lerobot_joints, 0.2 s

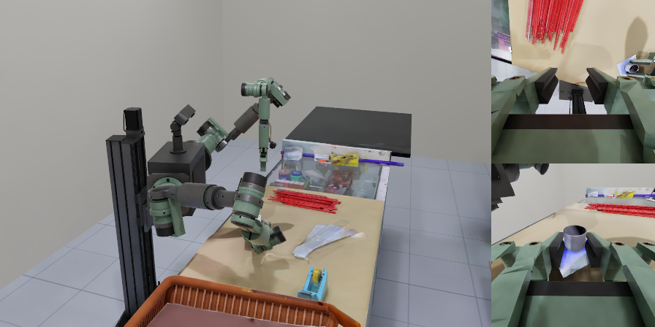R joints 10 40 -36 -116 49 -27 29, 384 -105 19, -9 96 -26, 100 9 0, 29. L joints -48 71 -3 -92 -137 94 -101, 386 116 181, -1 0 -100, 10 -100 0, 41. Torso joints 482. Base. Head 0 41. Camera 526 -1634 835, -12 93 -34, 99 12 0
{"right_j1.pos": 10.0, "right_j2.pos": 39.9, "right_j3.pos": -35.6, "right_j4.pos": -116.5, "right_j5.pos": 49.0, "right_j6.pos": -27.1, "right_j7.pos": 28.7, "right_grip.pos": 39, "left_j1.pos": -48.0, "left_j2.pos": 71.3, "left_j3.pos": -3.5, "left_j4.pos": -91.8, "left_j5.pos": -136.8, "left_j6.pos": 93.9, "left_j7.pos": -100.5, "left_grip.pos": 54, "t1.pos": 481.8, "forward.pos": 0.0, "left.pos": 0.0, "turn_left.pos": 0.0, "pan.pos": 0.0, "tilt.pos": 41.3}

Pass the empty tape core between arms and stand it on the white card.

{"right_j1.pos": 10.0, "right_j2.pos": 39.9, "right_j3.pos": -35.6, "right_j4.pos": -116.5, "right_j5.pos": 49.0, "right_j6.pos": -27.1, "right_j7.pos": 28.7, "right_grip.pos": 35, "left_j1.pos": -48.0, "left_j2.pos": 71.3, "left_j3.pos": -3.5, "left_j4.pos": -91.8, "left_j5.pos": -136.8, "left_j6.pos": 93.9, "left_j7.pos": -100.5, "left_grip.pos": 56, "t1.pos": 481.8, "forward.pos": 0.0, "left.pos": 0.0, "turn_left.pos": 0.0, "pan.pos": 0.0, "tilt.pos": 41.2}
